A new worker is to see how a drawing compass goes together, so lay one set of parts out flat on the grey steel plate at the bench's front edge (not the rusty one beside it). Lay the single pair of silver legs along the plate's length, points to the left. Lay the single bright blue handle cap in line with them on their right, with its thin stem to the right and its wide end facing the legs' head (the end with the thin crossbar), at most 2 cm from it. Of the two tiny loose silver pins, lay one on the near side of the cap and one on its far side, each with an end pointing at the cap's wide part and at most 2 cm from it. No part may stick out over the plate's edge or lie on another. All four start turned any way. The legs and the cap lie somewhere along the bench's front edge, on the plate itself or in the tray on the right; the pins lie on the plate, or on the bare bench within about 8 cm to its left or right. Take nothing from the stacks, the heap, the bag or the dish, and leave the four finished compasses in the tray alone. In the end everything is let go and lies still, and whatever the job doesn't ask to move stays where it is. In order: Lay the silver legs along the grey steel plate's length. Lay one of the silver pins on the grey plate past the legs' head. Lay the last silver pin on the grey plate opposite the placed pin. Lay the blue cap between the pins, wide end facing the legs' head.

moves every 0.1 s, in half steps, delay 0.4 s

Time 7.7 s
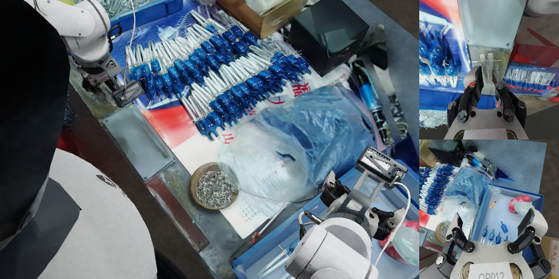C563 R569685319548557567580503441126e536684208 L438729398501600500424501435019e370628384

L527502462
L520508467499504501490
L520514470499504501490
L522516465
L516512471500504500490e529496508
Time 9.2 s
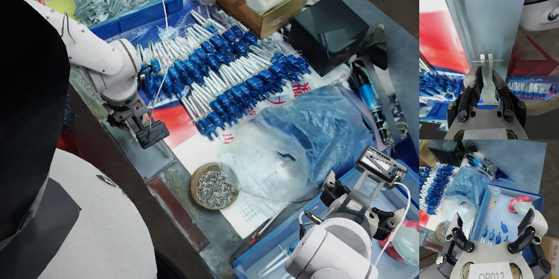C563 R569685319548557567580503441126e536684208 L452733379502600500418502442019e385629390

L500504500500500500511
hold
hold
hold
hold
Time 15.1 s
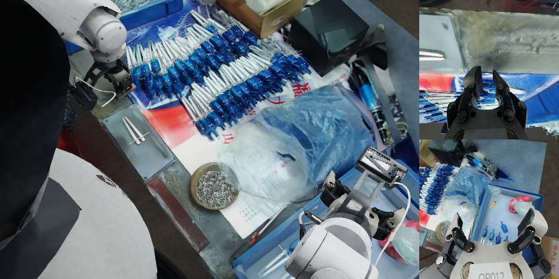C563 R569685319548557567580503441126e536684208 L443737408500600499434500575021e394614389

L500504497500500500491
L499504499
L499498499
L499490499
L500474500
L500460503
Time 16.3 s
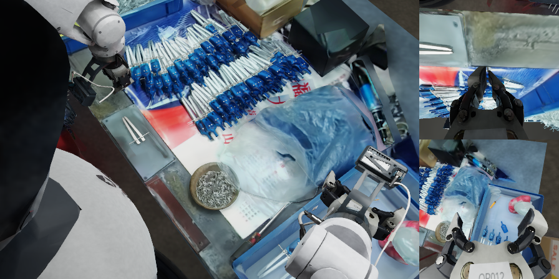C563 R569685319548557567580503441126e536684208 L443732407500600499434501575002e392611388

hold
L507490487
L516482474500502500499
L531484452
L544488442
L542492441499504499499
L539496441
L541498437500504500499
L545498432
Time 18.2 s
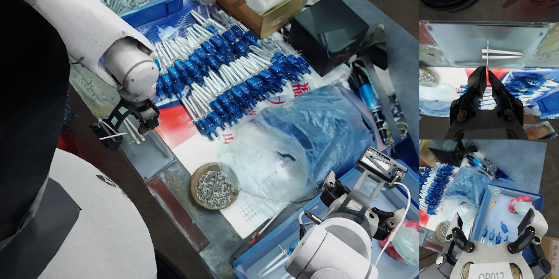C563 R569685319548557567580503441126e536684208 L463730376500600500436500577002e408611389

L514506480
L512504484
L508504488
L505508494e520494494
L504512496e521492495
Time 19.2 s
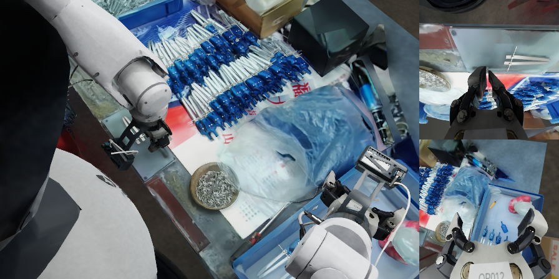C563 R569685319548557567580503441126e536684208 L469734368500600500436500577002e417614388

hold
hold
hold
L500488500
L500476500
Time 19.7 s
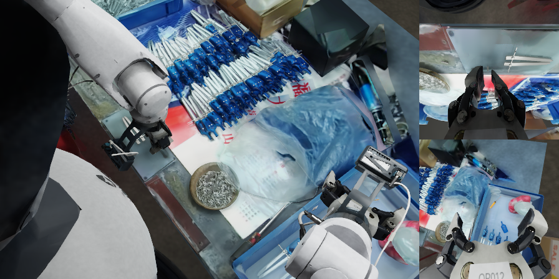C563 R569685319548557567580503441126e536684208 L469735367500600500437500578014e417614388

L512468484500482500500
L519470465500466500500
L528480452499464499500e514510500
L527490451497462497500e521516498
L526496458501464499500
L521500460500464500500
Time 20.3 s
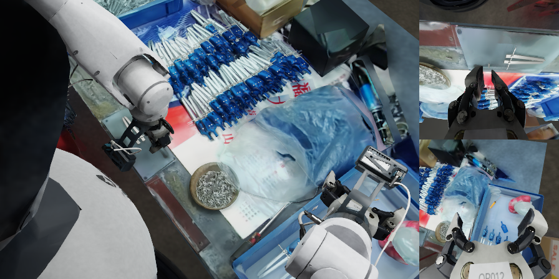C563 R569685319548557567580503441126e536684208 L470730365499600500428499569014e417615388

L520502461499464499500
L520502467499464499500e535494489
L516504471499464499500e545474482
L514504488504464498500
L507504496503480500500
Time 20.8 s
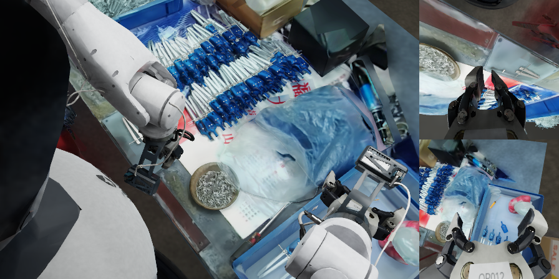C563 R569685319548557567580503441126e536684208 L475729354499600500408499539014e421620388

L507506493500480500500
L507508490500470500500e524490489
L504506493500478500500e522488488
L503506500503480500500
L504510498501470501500
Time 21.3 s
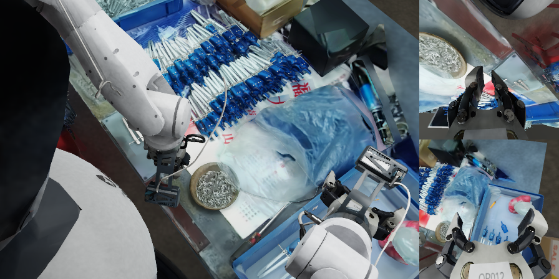C563 R569685319548557567580503441126e536684208 L478731349500600499401500511014e427619386

L503508497500478500500
L504508498500476500500
L503510497500464500500
L504506498500478500500
Le493510504
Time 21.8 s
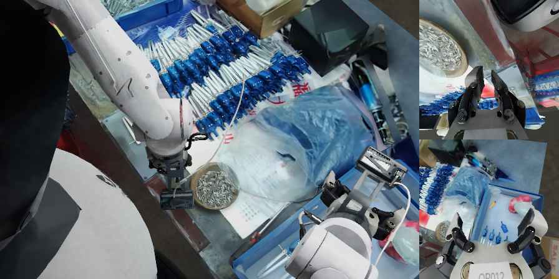C563 R569685319548557567580503441126e536684208 L479733348500600500401500489014e431619384

Le493508504
hold
hold
hold
hold
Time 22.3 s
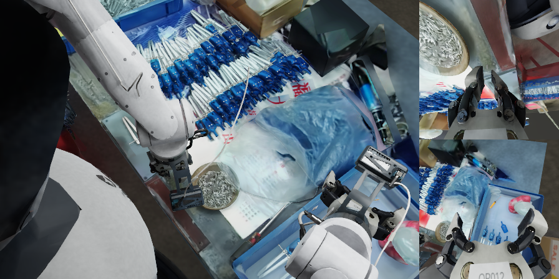C563 R569685319548557567580503441126e536684208 L478734348500600499404500474014e431621384

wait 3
L500506500500498500500
L499512501501496499500
L497514500
L496514499
L496512499
L499510499
L497508497
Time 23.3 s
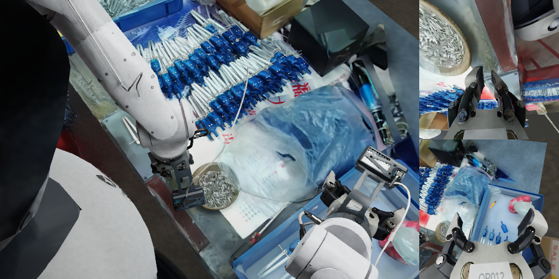C563 R569685319548557567580503441126e536684208 L479735348501600500404501472014e431622385

L497506497
L496506499
L497506500
L499506499
L499506499
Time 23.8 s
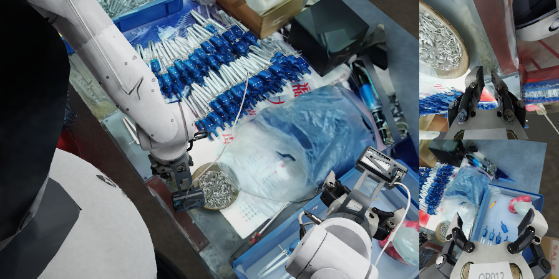C563 R569685319548557567580503441126e536684208 L479737348501600500404501472014e431623385

L500500500
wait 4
L500502500
L500504500500500500485
L500506500500500500485
L499504499500500500495
L499504499
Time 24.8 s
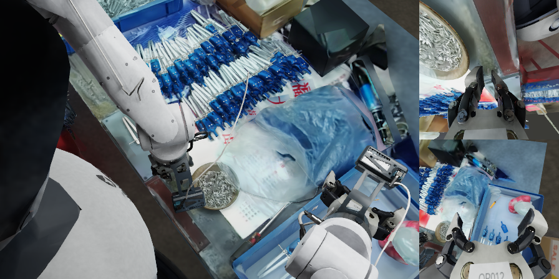C563 R569685319548557567580503441126e536684208 L479738348501600500404501472014e431624385

L499498499
L499492499
L499474499
L500460500
L503470500
L503488500
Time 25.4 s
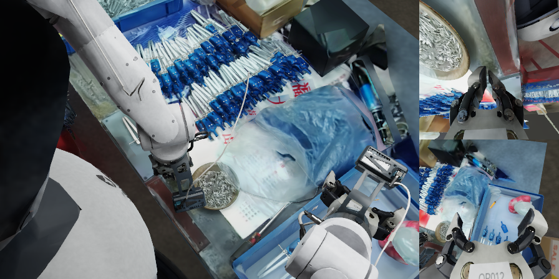C563 R569685319548557567580503441126e536684208 L479737348501600500404501472002e431623385

hold
hold
hold
L490488505500516500499
L481478512500532500499
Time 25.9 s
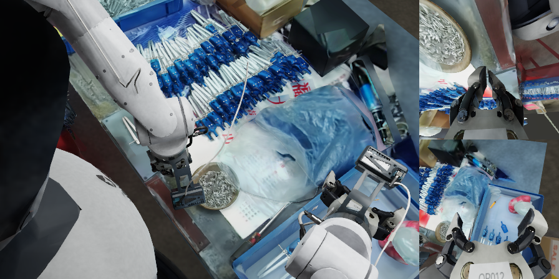C563 R569685319548557567580503441126e536684208 L479732348501600500404501472002e428619385

L467480521500536500499
L457488523500534500499
L454496523500534500499
L457500520499536501499
L459500517500534503499
L464500515501534501499
L468502514499536501499e486472498
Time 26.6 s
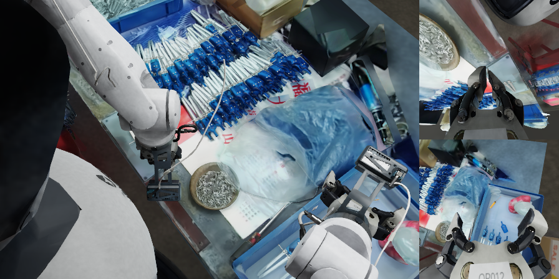C563 R569685319548557567580503441126e536684208 L472729352502600500400502504002e421616387

L468504514499534501499e497464492
L472504518501534501499
L472504512500536503499
L475506512501536501499e512464487
L478506512500534500499e521460484
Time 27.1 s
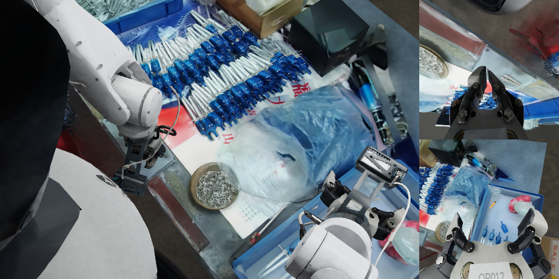C563 R569685319548557567580503441126e536684208 L463729357501600499408501540002e415611388

L478508512501536501499
L481510512501536501499
L485512505500536503499
L489514503500534503499
L493508504501520501499
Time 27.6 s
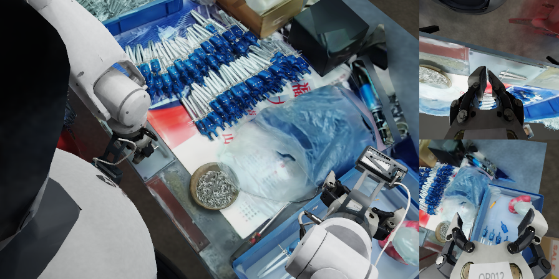C563 R569685319548557567580503441126e536684208 L459730359502600499425502566002e416605385

L494508503
L497512500
L497516500
L497514500
L497510500499500501514
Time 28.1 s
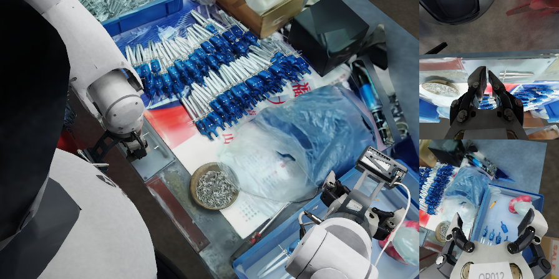C563 R569685319548557567580503441126e536684208 L457732360501600499441501581002e420603384

L497506500499500501514
L497504500500500500510
L496502499
L496502499
hold
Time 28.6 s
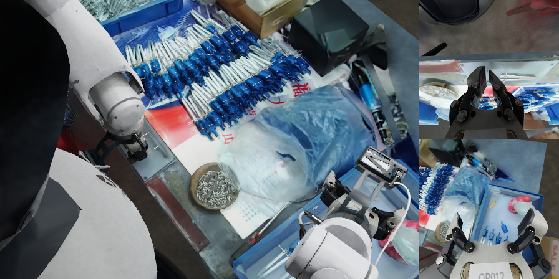C563 R569685319548557567580503441126e536684208 L457735360501600499441501581014e421604384

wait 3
R501516493485496505487 L500488500
R501532484469492509487 L500474500
R508544477466490510480e538450497 L491462522499502504509
R508556471469490509487e531448485 L480456544496500507509
R511546474476494505492 L486466547499498504505
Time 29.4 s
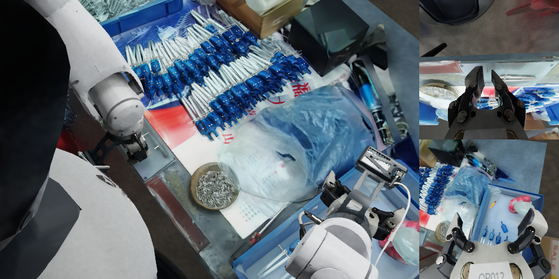C563 R569686318546561565581502442122e538682208 L456734360500600499441501581014e420603384

R505546477480494506486 L485472551500498503509
R505552474479492508487e512468487 L475472556497500506509
R506560470478492509493e515462487 L472470567497498506505
R509538478485496505500 L484478549
R505538480485496505487 L482480549500498503509
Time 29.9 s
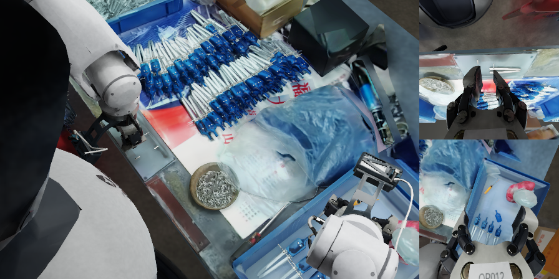C563 R570698312535578551586494449097e543674208 L452726367495600495442501581025e414596382

R504550476479492508487 L476476554496500504508
R503560473478492509492e511480502 L472472567499498504505
R504538481487494507500e513472498 L482480549
R508532480486494506487 L482480546499498504509
R507538481482492508487 L476476554496500504509
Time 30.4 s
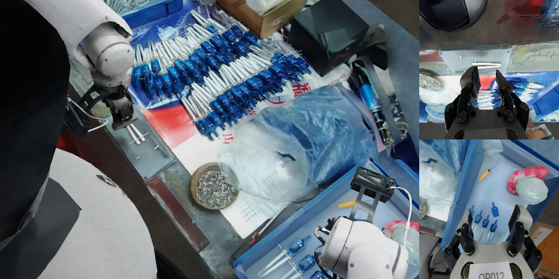C563 R570711305527588538589492456078e545670207 L446720380491599491442501581038e408591380

R502546480479492511493 L472472570499498504505
R502530489485494508500e513484515 L480480547
R503524491487494507487e517480516 L483480547499500504509
R507522487483492509487 L476476554496500504509
R504526487481492512492 L474476566499498504505e485508505
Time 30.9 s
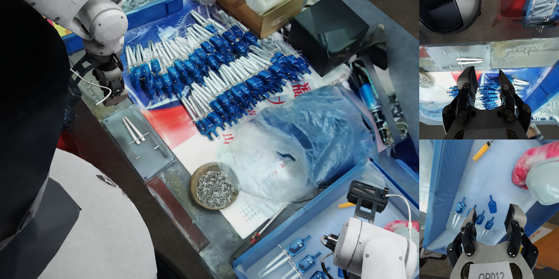C563 R571722300517595525593493464065e547668209 L439715393486598489442501581046e404590379

R501518496487494507500 L480482547
R501512499489494506488e516478521 L487486537500498503509
R500510497489494506488e519470521 L485486533497500503509
R506506497490496505493 L487488532497500503505
R503506500493496504500 L488490524
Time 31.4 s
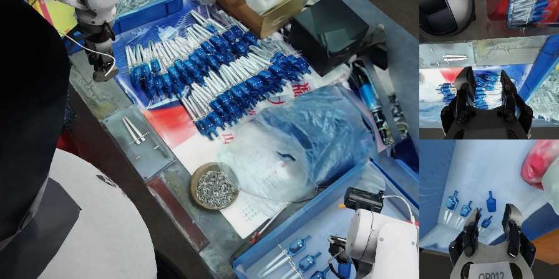C563 R571727297508599513595496470052e550667215 L433709406483598487441501581054e401590380

R501506501494496503500 L489492520
R500504500494498503500 L492494517500500503500
R501502499494498503500 L495494514
R501502499 L498496511
R500502500497498503500 L498494511
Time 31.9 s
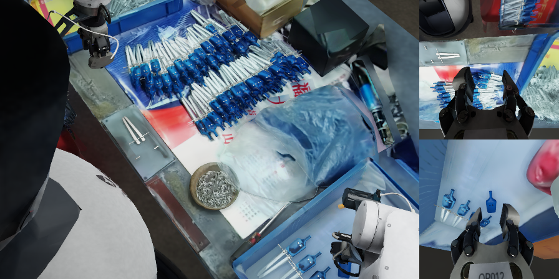C563 R571730297503600506597499475041e553663219 L430707412481597485441501581062e401591380

R500504500497498503500e510476510 L495494511499500501500
R501502499496498502500e510472510 L496496510
R506500497 L499500504
hold
hold
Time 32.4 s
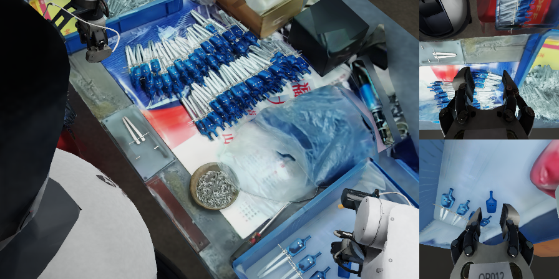C563 R571731297500600502597501477041e555660221 L428705416479596484442500581062e401592381

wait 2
R499504499
R497510497
R497514497
R497516494e503484497
R500512494e506478497
R504508493
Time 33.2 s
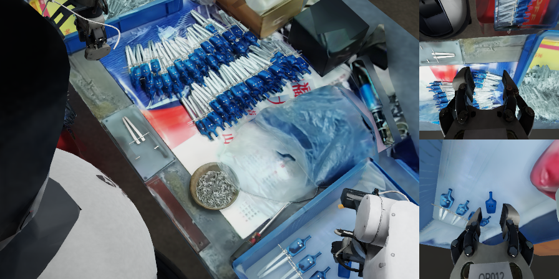C563 R571731296500600502597501477041e556657222 L428705416479596484441500581062e401592381

R503508497
R501508499
R501508499
R501508499e504482501
R501506499e506480503
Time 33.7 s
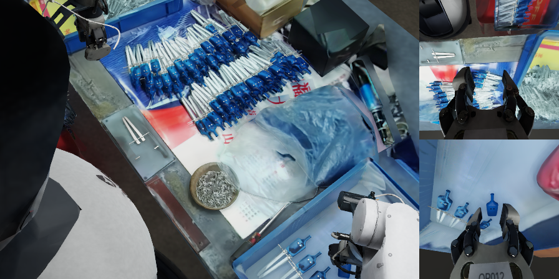C563 R571734296500600501597501477041e556655222 L428705416479596484441500581062e401592381

R504502498
R500504500
R500506500
R500506500
R499506499e503484503
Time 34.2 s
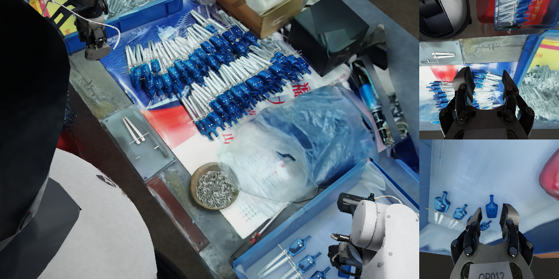C563 R571735296500600501597501477041e557653223 L428705416479596484441500581062e401592381

R499506499e503482503
R500500500
hold
hold
hold
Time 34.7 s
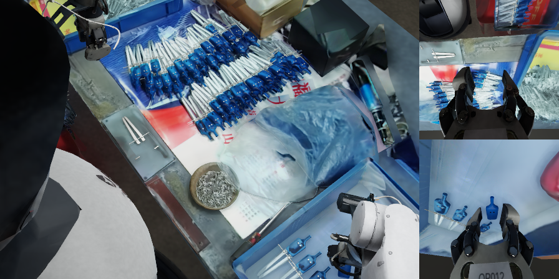C563 R571736296500600502597501477041e557652223 L428705416479596484441500581062e401592381

R500498500
R500494500
R500494500501500501460
R500496500501500501460
R503498500500500500473
R503498500501500499476
R501498501501500499476
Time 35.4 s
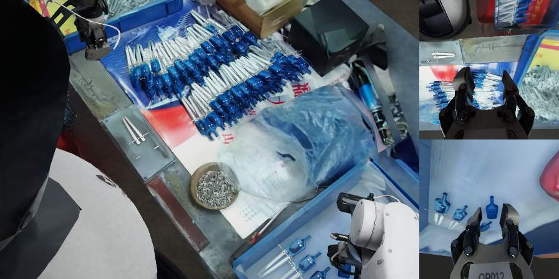C563 R570736296499600501597501477026e557651223 L428705416479596484441500581062e401592381

R500498500500500500476
R503500500
hold
R499494501
R499488501e503480500
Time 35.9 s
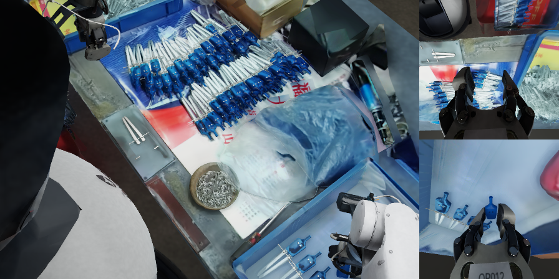C563 R571735296499600502597501477024e557650223 L428705416479596484441500581062e401592381

R500472500e504472498
R504460498
R501474499
R500492500
hold
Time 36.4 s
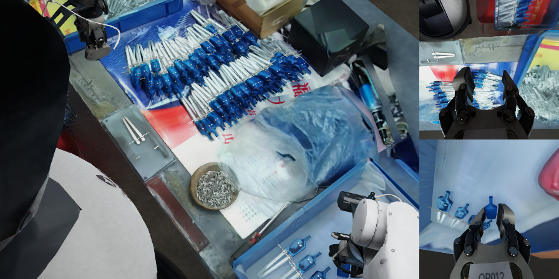C563 R570733296499600502597501477024e557649223 L428705416479596484441500581062e401592381

hold
R499480499500484500490
R499462499500466500490
R495446506501460499490
R489440509501462499490
R479442516501462499490e503464506
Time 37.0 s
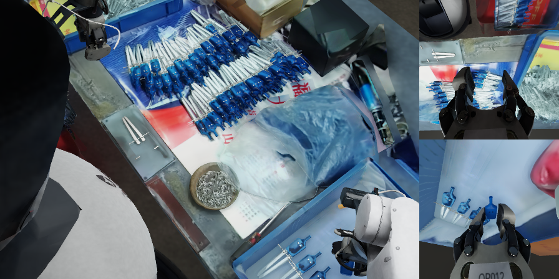C563 R570728296499600501598501482024e558645223 L428705416479596484441500581062e401592381

R472448521500460500490e503460514
R463460525500458500490
R454472528501460499490
R449486531501460499490
R447492533500460500490e503468538
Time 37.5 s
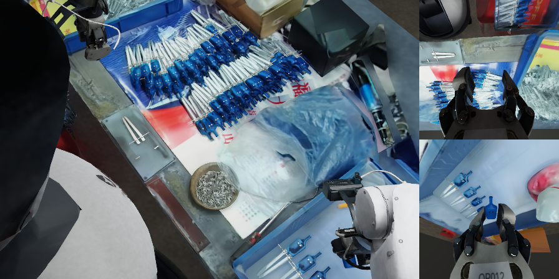C563 R565714300498600501598501522024e558640224 L428705416479596484441500581062e401592381

R446500534500460500490e501462542
R450504530499458499490
R447508530499458499490
R446510531499460499490
R443512531500460500490e494474550
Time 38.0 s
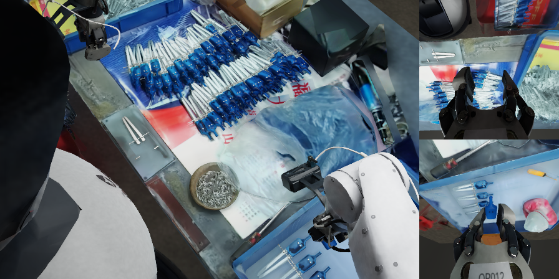C563 R554711307498600502585501552024e559634231 L428705416479596484441500581062e401592381

R444512533500458500490e493470551
R451510528499458499490
R447510530500460500490
R446512531500460500490
R444512530500460500490e486490556
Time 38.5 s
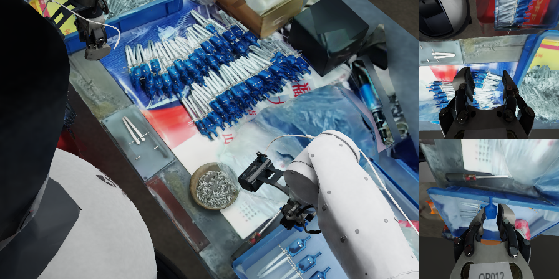C563 R540713316498600501560501580024e558630243 L428705416479596484441500581062e401592381

R446512531500460500490e483490556
R450510530499460499490
R447510533499460499490
R444512533500460500490
R443512531499460501490
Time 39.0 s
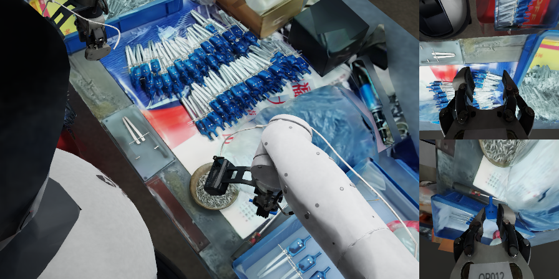C563 R525716325498600500523500597024e555629257 L428705416479596484441500581062e401592381

R443512531499460501490
R444510533501460501490
R443512531500462503490e444426565
R453510530497460497490e429412570
R464508532498460493490
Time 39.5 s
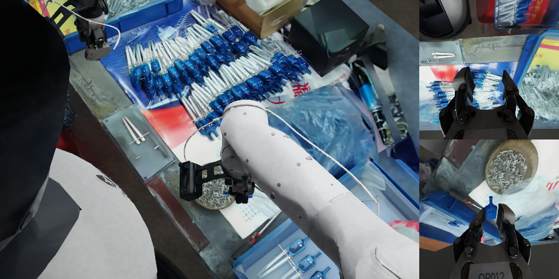C563 R513718333499600499490501599024e549627269 L428705416479596484441500581062e401592381

R460508531500462494490
R456510530500462497490
R451510531499460499490
R453510533499460499490e443492540
R453508533501462499490
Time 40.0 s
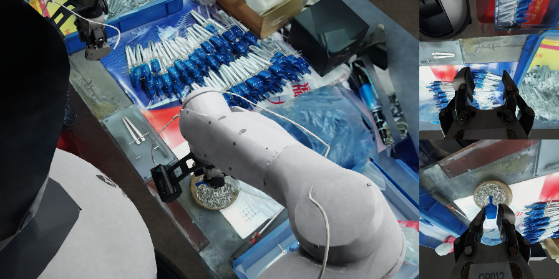C563 R498720342498600499455500589024e535618284 L428705416479596484441500581062e401592381

R453508533501462499490
R450510530500462500490e436492533
R453510527499462501490e430486530
R470508526500460497490
R471506525501462499490
